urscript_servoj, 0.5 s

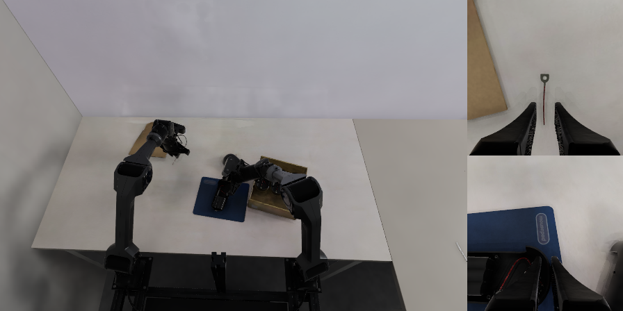R joints 23 118 -65 74 35 -112, 358 -11 51, 16 66 -74, 96 -26 -3, 9. L joints -8 132 -110 -3 63 12, 485 221 41, 9 -3 -100, -34 -94 0, 19. Camera -166 -36 1053, 54 -1 -84, 2 -100 2
servoj([0.4073, 2.0558, -1.1271, 1.2925, 0.6065, -1.9513]) # right
rq_move(231) # right
servoj([-0.1427, 2.3045, -1.9119, -0.0520, 1.0948, 0.2086]) # left
rq_move(207) # left

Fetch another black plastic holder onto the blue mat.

servoj([0.4112, 2.0403, -1.1255, 1.2743, 0.6080, -1.9272]) # right
rq_move(197) # right
servoj([-0.1408, 2.3620, -1.8956, -0.0551, 1.0205, 0.2148]) # left
